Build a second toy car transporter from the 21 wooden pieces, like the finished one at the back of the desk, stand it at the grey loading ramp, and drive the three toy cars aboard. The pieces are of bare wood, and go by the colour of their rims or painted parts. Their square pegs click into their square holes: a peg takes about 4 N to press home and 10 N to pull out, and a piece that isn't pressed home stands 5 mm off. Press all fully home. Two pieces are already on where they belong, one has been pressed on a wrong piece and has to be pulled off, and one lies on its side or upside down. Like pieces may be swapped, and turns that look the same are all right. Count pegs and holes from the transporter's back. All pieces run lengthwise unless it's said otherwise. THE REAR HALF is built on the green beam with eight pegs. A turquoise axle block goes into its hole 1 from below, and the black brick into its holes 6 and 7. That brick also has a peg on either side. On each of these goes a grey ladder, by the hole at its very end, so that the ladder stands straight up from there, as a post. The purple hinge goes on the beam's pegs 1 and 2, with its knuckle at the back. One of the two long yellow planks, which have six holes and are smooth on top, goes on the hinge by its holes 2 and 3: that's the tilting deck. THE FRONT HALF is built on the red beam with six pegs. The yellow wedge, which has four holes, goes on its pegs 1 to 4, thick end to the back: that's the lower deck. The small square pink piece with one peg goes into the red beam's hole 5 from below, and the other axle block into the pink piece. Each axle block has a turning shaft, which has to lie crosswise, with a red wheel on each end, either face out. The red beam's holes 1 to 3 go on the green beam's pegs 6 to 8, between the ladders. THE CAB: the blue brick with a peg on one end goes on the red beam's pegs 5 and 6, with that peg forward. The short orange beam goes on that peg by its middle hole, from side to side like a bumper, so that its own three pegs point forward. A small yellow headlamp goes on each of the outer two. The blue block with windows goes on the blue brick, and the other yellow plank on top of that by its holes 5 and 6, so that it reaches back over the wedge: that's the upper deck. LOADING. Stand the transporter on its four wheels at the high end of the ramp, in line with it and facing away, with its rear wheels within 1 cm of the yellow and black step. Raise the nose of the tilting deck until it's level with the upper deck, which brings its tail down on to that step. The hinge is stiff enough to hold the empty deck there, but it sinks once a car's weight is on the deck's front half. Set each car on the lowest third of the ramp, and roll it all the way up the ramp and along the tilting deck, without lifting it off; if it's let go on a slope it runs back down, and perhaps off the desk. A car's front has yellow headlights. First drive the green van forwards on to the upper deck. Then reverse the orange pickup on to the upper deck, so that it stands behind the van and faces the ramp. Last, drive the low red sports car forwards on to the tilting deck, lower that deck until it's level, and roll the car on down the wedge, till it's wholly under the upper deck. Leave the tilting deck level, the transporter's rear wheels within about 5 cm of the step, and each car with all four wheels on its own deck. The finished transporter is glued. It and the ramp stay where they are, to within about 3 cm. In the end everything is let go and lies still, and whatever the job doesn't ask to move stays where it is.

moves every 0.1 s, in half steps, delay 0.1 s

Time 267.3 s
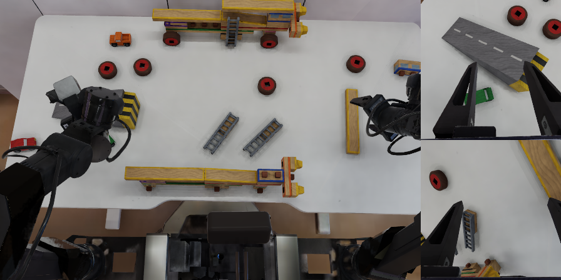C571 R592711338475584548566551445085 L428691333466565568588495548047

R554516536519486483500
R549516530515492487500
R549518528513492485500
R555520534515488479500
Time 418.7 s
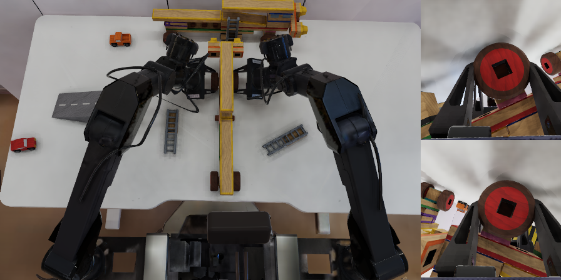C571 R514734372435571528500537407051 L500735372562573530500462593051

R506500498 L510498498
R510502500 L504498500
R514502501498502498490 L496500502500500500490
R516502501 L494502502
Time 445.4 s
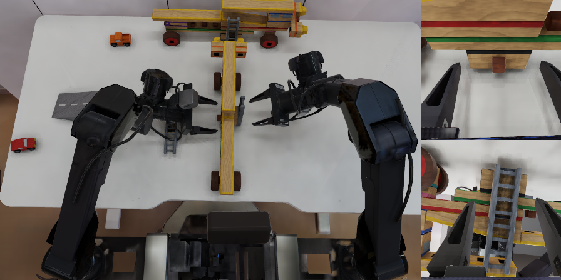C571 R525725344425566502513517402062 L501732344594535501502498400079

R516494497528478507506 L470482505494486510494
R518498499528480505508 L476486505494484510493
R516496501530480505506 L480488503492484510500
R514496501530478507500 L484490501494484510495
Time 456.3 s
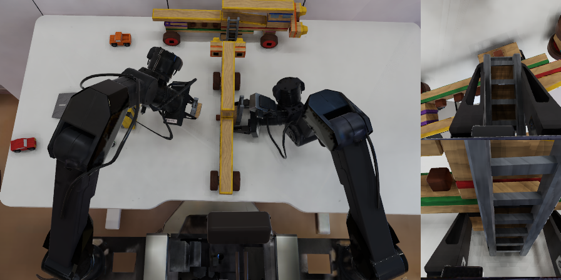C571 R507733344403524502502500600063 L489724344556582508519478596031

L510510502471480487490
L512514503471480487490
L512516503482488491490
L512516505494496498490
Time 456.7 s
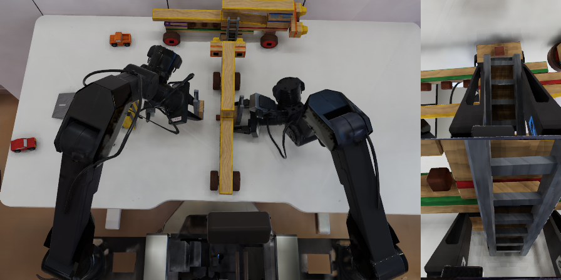C571 R507733344403524502502500600063 L491726343563578500505497600031

L512512503
L512510503498498500490
L514510501
L514512501
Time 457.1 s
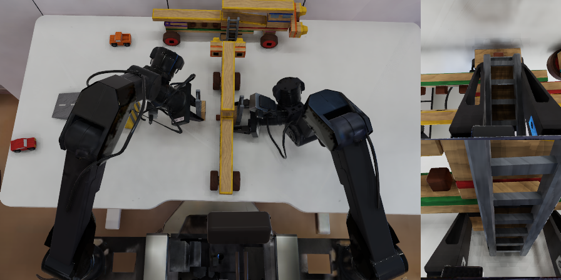C571 R507733344403524502502500600063 L493728344564577499502499600031

L510508500
L506504500
hold
hold
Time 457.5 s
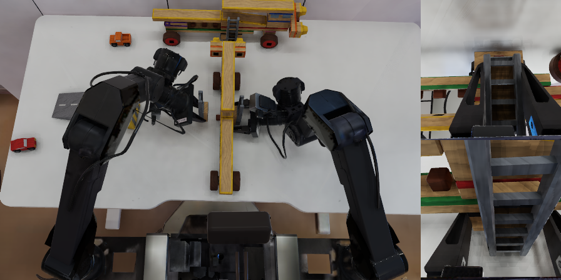C571 R507733344403524502502500600063 L494730344564577499502500600031

hold
L508514500500500498490
L514528501
L514536497
L514532495496500500490
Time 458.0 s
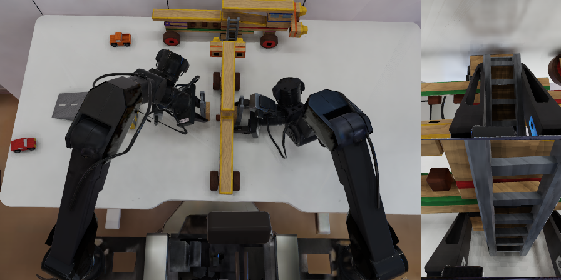C571 R507733344403524502502500600063 L496732345565576500502498600031

L508518498
L506506500
L506500500
L510498500
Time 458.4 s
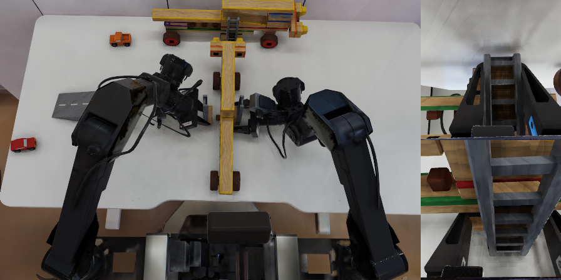C571 R507733344403524502502500600063 L497736344564577498502500600031

L510500500
L512500501
L514500501
L516498501
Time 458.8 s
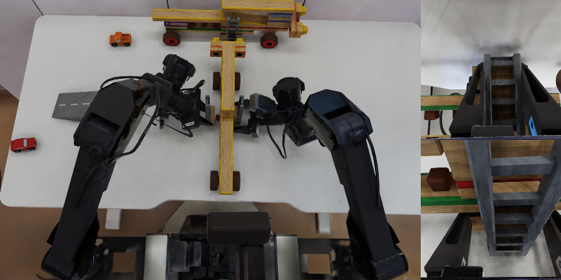C571 R507733344403524502502500600063 L499736344565576498502501600031

L516500501
L518500501
L512500501
L506500500
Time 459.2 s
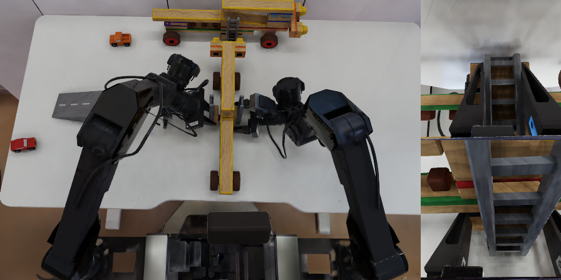C571 R507733344403524502502500600063 L501736344564576498502501600031

L506500500
L506500500
L506500500
L506500500
L506500500
L506500500
L504502500
hold
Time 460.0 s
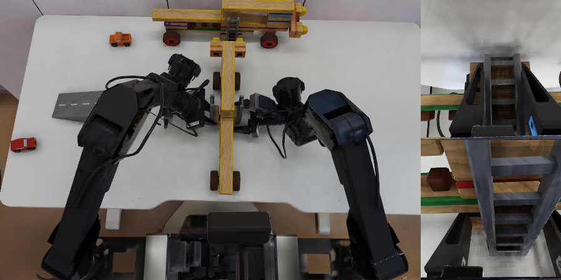C571 R507733344403524502502500600063 L502736344564577499502501600031

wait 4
R496498498 L508498498500502498490
R492498496500498500490 L516496497
R490496494 L520494495502504492490
R488496491500496500490 L524492493503508488490
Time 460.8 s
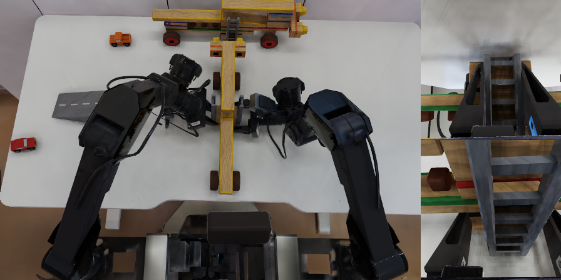C571 R507733344403524502502500600063 L502736344565576498502500600031

R488496491 L524492493502508496490
R488498491 L522492493502506506490
R488498491 L522492493502502502490
R488498491 L524492493502498492490
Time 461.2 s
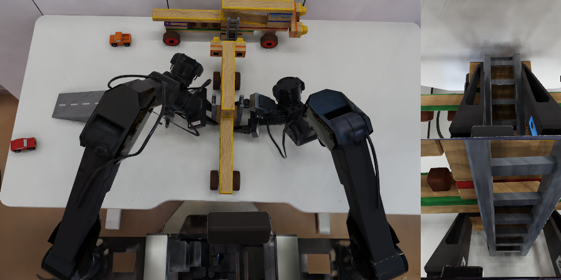C571 R507733344403524502502500600063 L502736344563578498502501600031

R488496491 L522492493502502490490
R488496491 L522492493502508492490
R488498491 L522492493502508492490
R488498491 L522492493500506494490
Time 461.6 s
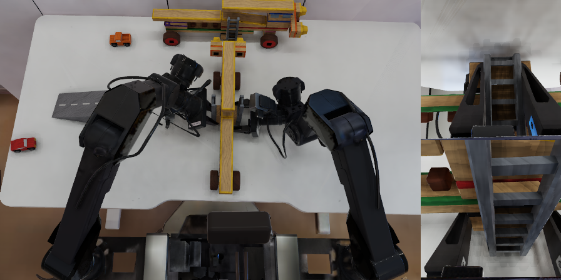C571 R507733344403524502502500600063 L502736344564577499501500600031

R488498491 L522492493500506494490
R488498491 L522492493500506494490
R490498494 L514496495500502494490
R492500496 L506498496
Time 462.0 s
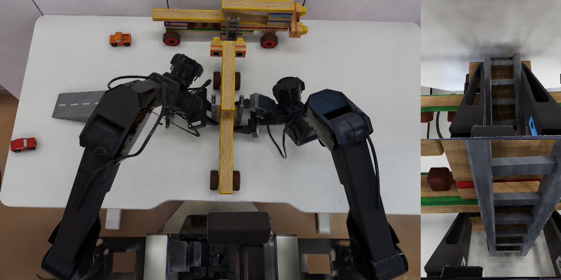C571 R507733344403524502502500600063 L502736344564577499502500600031

R494500498500500500490 L502498498500502496490
R496500500 L500500498498500500490
R500500498 L494500498
R506500498498500500490 L488502497
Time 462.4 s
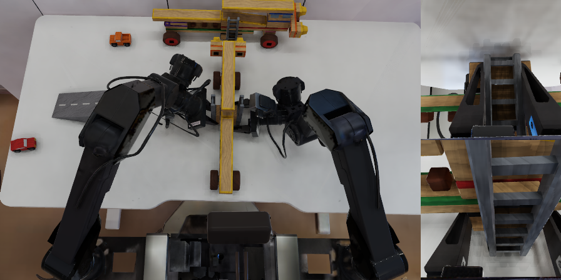C571 R507733344403524502502500600063 L502736344565576499502500600031

R506500500 L490502498
R508500500 L488502499
R512502503 L484502501
R510502502 L484502501
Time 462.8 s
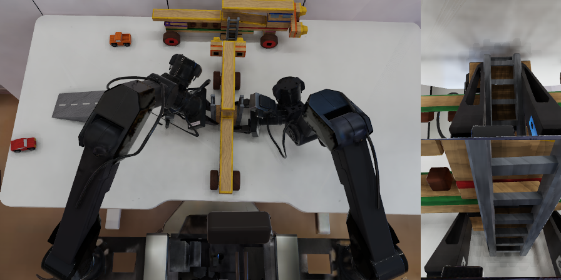C571 R507733344403524502502500600063 L502736344565576499502500600031

R510502502 L486502499
R510500502 L488502499
R510500502 L488502499
R510500502 L488502499
R510500502 L488502499
R508500502 L488502499
R508502502 L490500502
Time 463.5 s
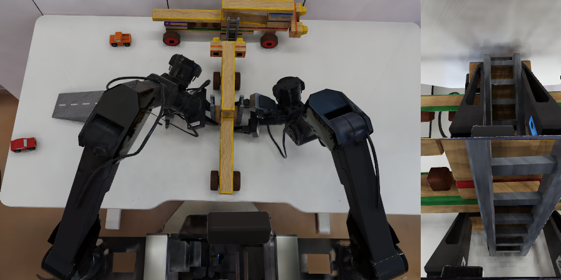C571 R507733344403524502502500600063 L502736344566575498503500600031

R508500502 L490500502
R508502504 L490500502
R506502504 L490500502
R506502504 L492502502
R506500504 L492502502
R506500504 L492502502
R506500504 L490500502
R506500504 L490500502
R506500504 L492502502
R506502504 L498502500
R506502504 L504500500
R506500504 L504498500500498502517
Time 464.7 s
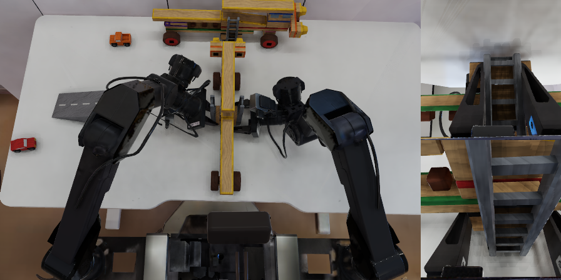C571 R507733343403524501501500600063 L502736344566575498503500600031

R506500504 L504498500500500502517
R504500504 L502498500500500500515
L510496500
R494500498 L512494501
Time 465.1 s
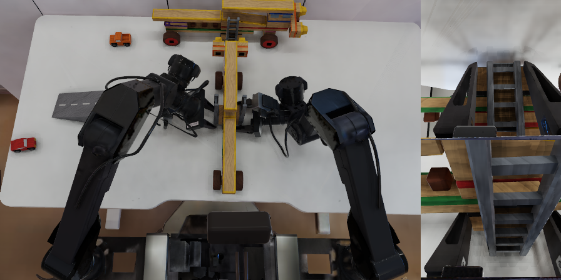C571 R508733344403524502502500600063 L501736344564577498502501600047

R496502500 L512494501
R496502500 L510496498
R496500500 L492490500
R496500498 L476484499
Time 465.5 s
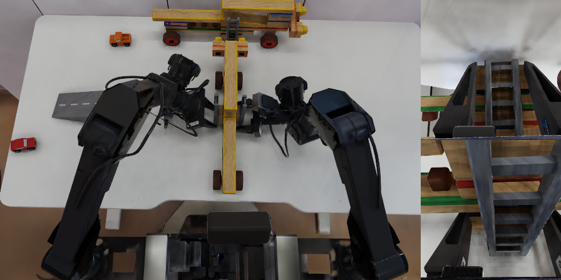C571 R508733344403524502502500600063 L502736344565576498502500600047

R490500498 L468478499
R484500497 L462476502
R486470495500502498490 L466464500504498500500
R490440492498502498490 L470456499506496500500
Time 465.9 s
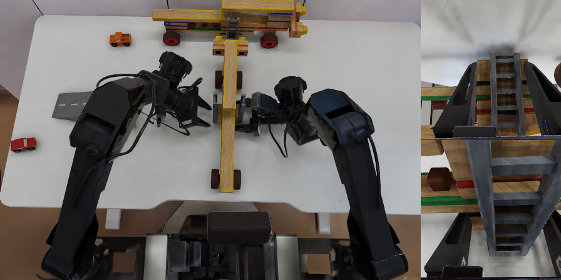C571 R508733345403525504504500600063 L496733344565576498503500600047

R490438490494512492490 L474448499508496500500
R494444494495522488490 L472448499508496500500
R492448496499526488490 L472450497506496502500
R488450491501526488490 L472452497508496502500
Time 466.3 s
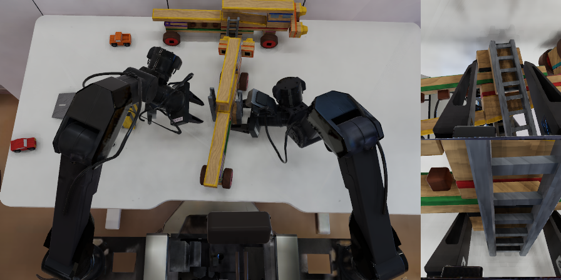C571 R508730344409537516520508598063 L492724343565576503500496600047

R486454493502528490490 L472450497508496500500
R486454493502528492490 L472452497508496500500
R484454495504528494490 L470452497508496500500
R484454495504528494490 L470452497510496502500
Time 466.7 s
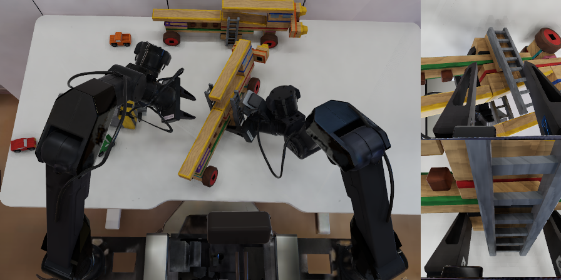C571 R508729343421550534545509589063 L487715343564576508498491600047

R482454495508528494490 L468452497510494502500
R480452497510530496490 L470452497510494502500
R478452499512530501490 L468452495510496502500
R478454499512530503490 L468452495510496502500
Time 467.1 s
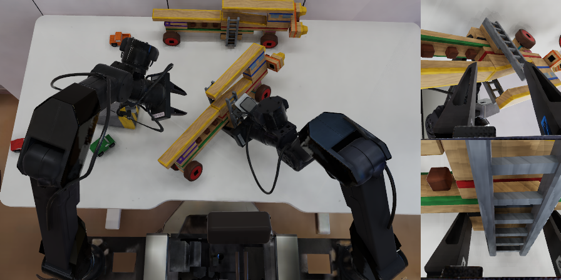C571 R509728342438559552567505574063 L481707342563576514495485599047

R478456499514530503490 L464452494510494502500
R478456499516530503490 L462452494512494503500
R476458499518532505490 L460452494512494503500
R476460499518532507490 L460452494512492503500
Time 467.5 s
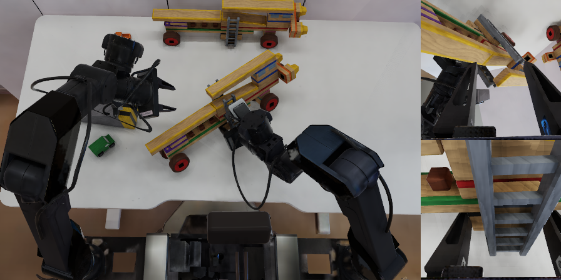C571 R510728341457559568584497555063 L475698341561576521493478597047

R474464501520530509490 L456452494512492505500
R474470501520530509490 L454452492514492505500
R476474501522532509490 L450452492514492505500
R474474499524530509490 L448454492516492507500
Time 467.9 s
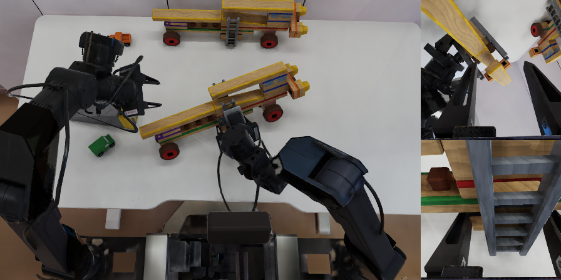C571 R510727340477553582595492531063 L467690341558576530489470595047

R474478499524530511490 L442456491516490507500
R476480499525530513490 L440456489516490507500
R478484499527530513490 L432460489518488509500
R478488499525528513490 L432464489520488511500
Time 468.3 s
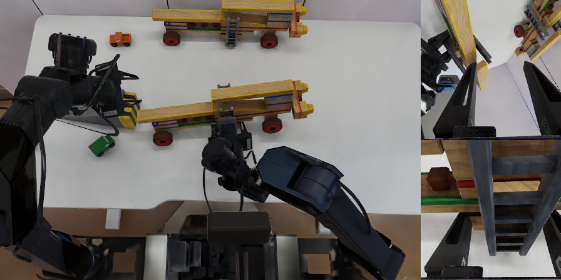C571 R509727339498540592599490507063 L457682339552574541485460590047

R478486501518514511490 L454478490512490507500
R478488501516510511490 L460484492510492504500
R480488503519516513490 L458490494512492507500
R478492503519516513490 L454490492512490507500
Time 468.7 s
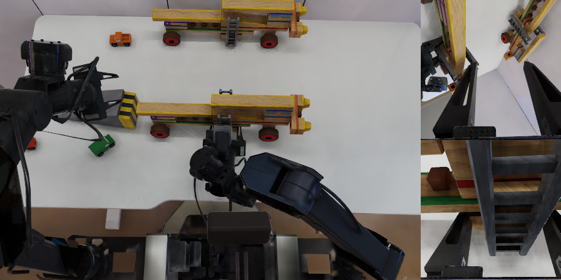C571 R508729339510530595599493492063 L447678338546573551483452586047

R478492501512508509490 L470490493508494504500
R478490503508502508490 L474496495506496504500
R478486507506500508490 L476502497506496504500
R478488505506500508490 L476504495506494504500
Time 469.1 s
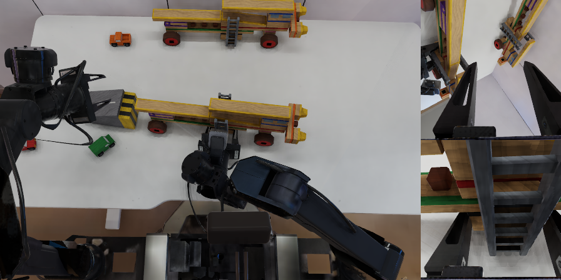C571 R506731339514525596599495486063 L442677337542572556481447582047

R480488505504500506490 L480502495506496504500
R482488503504500506490 L482502495504496504500
R482488503504500504490 L482502495504496504500
R482492503 L482502495504498502500
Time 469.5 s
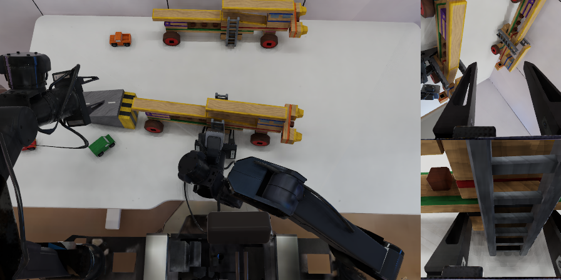C571 R504732339514524596599497486063 L438678337539571559480444580047

R486490503 L486500497504498502500
R490490504 L492498498
R494488502
R494488502
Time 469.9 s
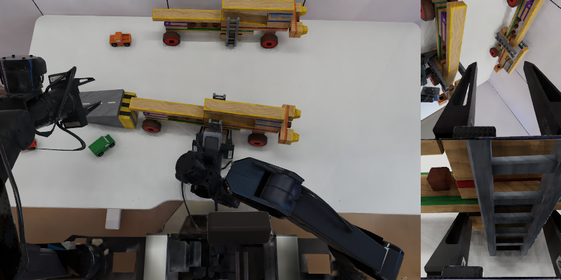C571 R502732339514524596599498486063 L436678336537570560480443579047

R496488502
R496488502
R496488502
R496490502
R496490502
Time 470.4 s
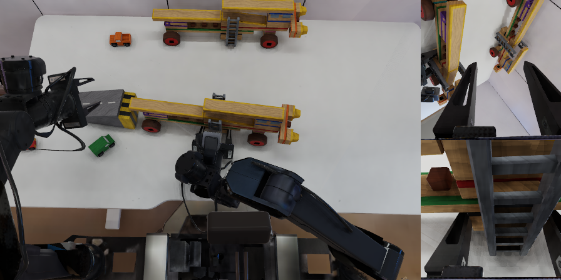C571 R502732339514523596599497486063 L436678336537570561480442579047

R496492502
R496492502
R498494502
R498496500
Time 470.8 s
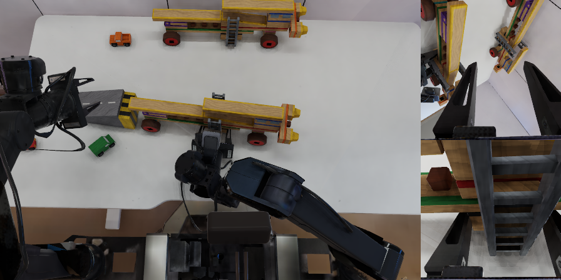C571 R502732339514523596599497486063 L436678336537570561480442579047

hold
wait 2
R494506502
R488510501
R488516501
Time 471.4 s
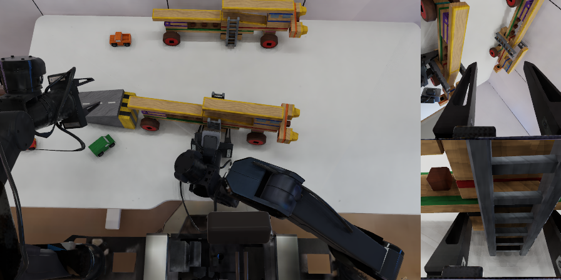C571 R501731340514523596599499486063 L436678336537570561480442579047

R494518500
R494518500
R490516500
R488514499
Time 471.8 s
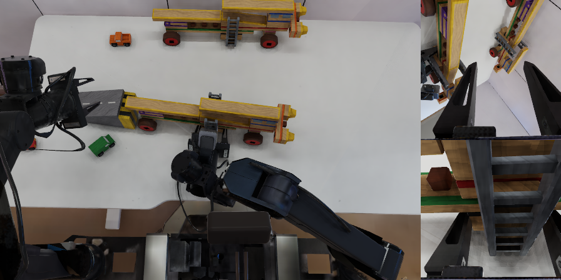C571 R499733340514523596599499486063 L436678336537570561480442579047

R490514500
R496512500
R500510500
R502510498
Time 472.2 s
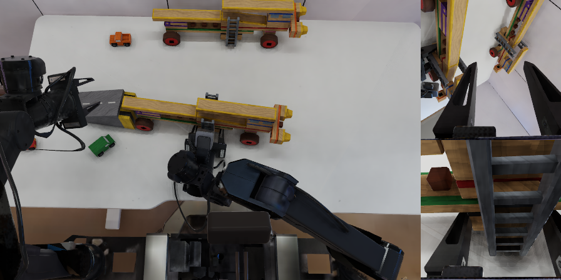C571 R497733340513522597599500486063 L436678336537570561480442579047

R502510498
R502510498
R502510498
R504510498
R504508498
R504508498
R504508498
R502508498
R502506498
R502506498
R502506500
R502504500
hold
R500502500500500500518 L498510498500502508500
R500502500500500500518 L494520494499504516500
R495498470500500502515 L496526492497506520509
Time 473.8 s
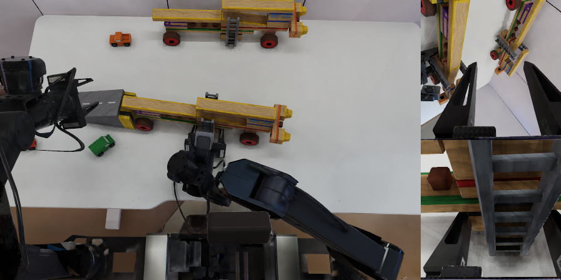C571 R497733340514522597599500486071 L435679336534572561483441579047

R489496441 L500524492495506520509
R486496447 L502516494497506512505
R480484449502498510500 L502516492498506510505
R485478443503502522500 L498522492495506514500
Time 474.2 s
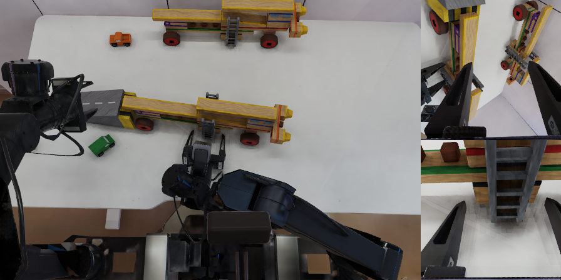C571 R496733332514522596599501485079 L434683335527576559492440580056

R484482453501500514500 L502516494495504512500
R479478475503498522474 L502518494497506512500
R486478493504504534474 L500524494495508516500
R488478499506506540460 L498526492495508518508
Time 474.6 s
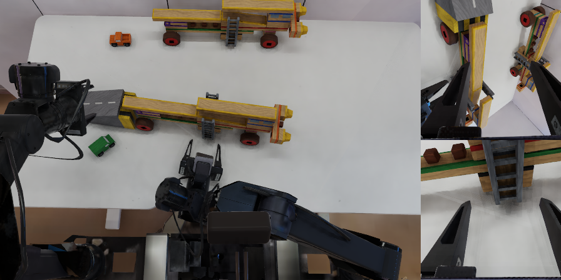C571 R494730325513522597597515484062 L433685333522579557501441581060

R488478501506504538470 L500526492495508518508
R486480501506504538460 L500526492495508518509
R486480501504504540471 L500526494495508518505
R486482501504504540485 L500526494495508518507
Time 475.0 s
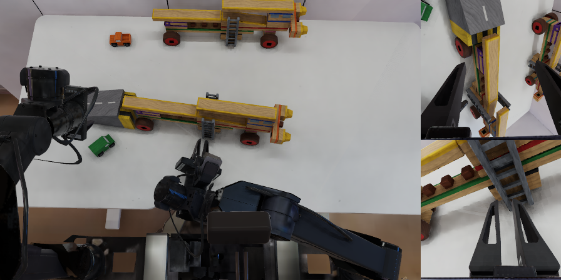C571 R493727325512521597589541481008 L432690332513582555512444582070

R486482501504504540500 L500526492495508518500
R486482501504504540500 L500526492495510518506
R484484503504504540500 L500526492493510518500
R484484503504504540500 L498526492493508518507
